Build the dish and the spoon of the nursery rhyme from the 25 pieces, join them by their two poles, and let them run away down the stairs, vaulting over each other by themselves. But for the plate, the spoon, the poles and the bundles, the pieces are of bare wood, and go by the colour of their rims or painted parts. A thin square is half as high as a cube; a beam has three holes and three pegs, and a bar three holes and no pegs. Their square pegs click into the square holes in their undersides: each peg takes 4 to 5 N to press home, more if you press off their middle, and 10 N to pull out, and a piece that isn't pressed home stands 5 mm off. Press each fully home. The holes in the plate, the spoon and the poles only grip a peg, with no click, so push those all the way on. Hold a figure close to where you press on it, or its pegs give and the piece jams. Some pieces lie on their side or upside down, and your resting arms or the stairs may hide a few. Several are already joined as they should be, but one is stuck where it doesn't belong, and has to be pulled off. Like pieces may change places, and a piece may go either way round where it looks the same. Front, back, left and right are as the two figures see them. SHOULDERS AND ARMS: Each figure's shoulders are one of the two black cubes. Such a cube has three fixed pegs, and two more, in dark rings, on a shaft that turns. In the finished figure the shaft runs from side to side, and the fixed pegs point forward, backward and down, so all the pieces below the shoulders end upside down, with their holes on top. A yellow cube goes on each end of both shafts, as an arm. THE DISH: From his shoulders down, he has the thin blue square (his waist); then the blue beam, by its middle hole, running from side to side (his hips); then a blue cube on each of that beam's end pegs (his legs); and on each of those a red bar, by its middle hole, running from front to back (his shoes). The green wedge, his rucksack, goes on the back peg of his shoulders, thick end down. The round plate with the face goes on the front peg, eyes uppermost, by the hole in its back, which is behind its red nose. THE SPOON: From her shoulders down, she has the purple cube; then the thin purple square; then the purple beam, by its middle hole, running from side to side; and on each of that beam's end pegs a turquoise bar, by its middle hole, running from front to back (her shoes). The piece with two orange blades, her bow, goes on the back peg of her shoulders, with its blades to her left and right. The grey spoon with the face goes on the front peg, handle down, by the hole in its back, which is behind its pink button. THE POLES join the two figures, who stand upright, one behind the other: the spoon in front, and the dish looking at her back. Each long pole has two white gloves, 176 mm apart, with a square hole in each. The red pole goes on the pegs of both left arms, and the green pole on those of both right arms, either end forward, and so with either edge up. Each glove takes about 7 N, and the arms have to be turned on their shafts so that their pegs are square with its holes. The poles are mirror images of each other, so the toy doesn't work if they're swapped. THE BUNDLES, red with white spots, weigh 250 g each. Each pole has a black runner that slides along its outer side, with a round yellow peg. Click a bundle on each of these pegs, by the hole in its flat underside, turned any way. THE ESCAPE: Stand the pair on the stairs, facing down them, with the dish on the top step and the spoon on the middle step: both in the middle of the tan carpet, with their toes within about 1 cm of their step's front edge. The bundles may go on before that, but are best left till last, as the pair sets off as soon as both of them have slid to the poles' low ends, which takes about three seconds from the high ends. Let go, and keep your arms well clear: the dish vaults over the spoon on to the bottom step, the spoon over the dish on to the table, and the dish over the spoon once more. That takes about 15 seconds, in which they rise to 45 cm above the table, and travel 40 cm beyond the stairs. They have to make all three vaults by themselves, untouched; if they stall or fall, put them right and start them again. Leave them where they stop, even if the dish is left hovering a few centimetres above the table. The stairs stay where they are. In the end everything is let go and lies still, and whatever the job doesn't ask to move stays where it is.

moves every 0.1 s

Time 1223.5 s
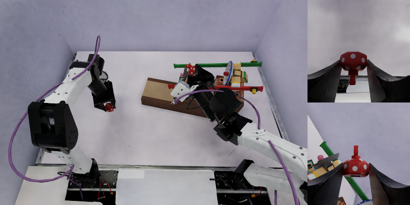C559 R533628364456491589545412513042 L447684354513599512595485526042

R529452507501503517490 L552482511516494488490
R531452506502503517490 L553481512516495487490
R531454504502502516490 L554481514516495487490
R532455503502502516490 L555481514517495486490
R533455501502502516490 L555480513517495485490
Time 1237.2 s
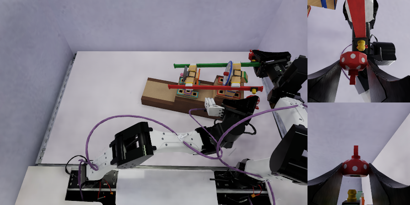C559 R601639391494509599523597493042 L586641338549497587482402507042

R498498499
hold
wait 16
R500500499 L500499500
R500500498 L500498501500501500490
R499500496 L500496502500502499490
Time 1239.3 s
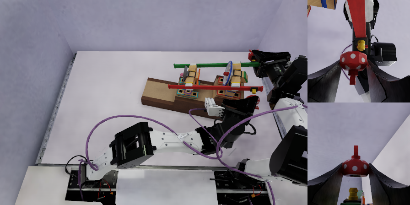C559 R601639390494508599523597494042 L586641338550497587482402507042

R498499495 L500494503501504499490
R497499494 L500492504501505499490
R497500494 L499490504502505499490
R497501496 L498489503501505499490
R499503497 L498489500501504499490
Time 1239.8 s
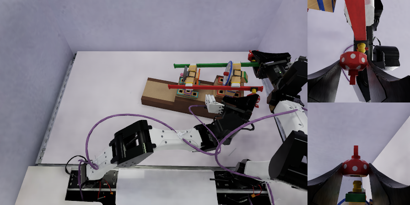C559 R599637388493506600524597495042 L587641339553497584483402507042

R500504498 L498489500501503499490
R500505498 L497489500
R500505498 L496489501
R501505498 L496489502
R501505499 L496489502
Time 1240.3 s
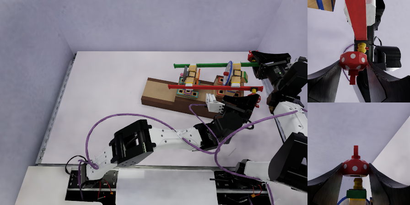C559 R599637387493506600524597496042 L588641339555497583483402507042

R501505500 L496489501
R501505500 L496489500
R501505500 L496489500
R501505500 L496488500
R501505500 L496489500
R501506500 L496489500
R501506500 L496488500
R501506500 L496488500
R501505500 L496488500
R501504501 L496488500
R501504501 L496488500
R501504501 L496489500
R501504501 L496489500
R501504500 L496489500
R501503500 L496489500
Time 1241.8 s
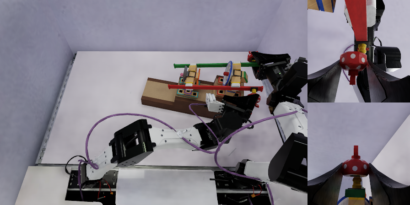C559 R598638387493507600523597495042 L588641340555497583483402508042

R501503501 L496489500
R501502501 L496489500
L496490500
L497492499
L498496499
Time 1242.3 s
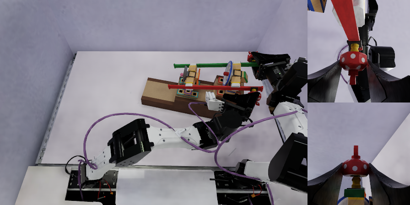C559 R598638387493508599523597494042 L587638340555496583481402507042

hold
L500504499
L501504499
L500504499
L500504499
L500504499
L501504499
L500504499
L500504500
L501504498
L501503497
L501503498
L501503498
L501503498
L501503498
L501503498
L501503498
L501503498
L501503499
L500503499
L500503500
L500503500
L500503500
L500503500
L500503500
L500503501
L500502501
L500503501
R500498498 L501504502
R501498497 L501505504
R500498495 L502505505
R499498493 L503504505
R498498492 L503504506
